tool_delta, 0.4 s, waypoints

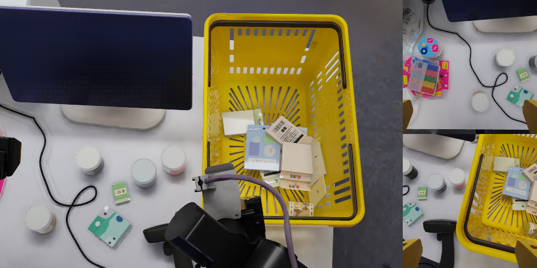R 23 790 154, -13 80 59, 98 1 21, 74. L -360 773 254, 5 89 46, 99 1 -12, 94. Camera 1088, 0 94 33, 100 0 0

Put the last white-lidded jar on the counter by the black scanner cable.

R480525489502495497501 L500500500
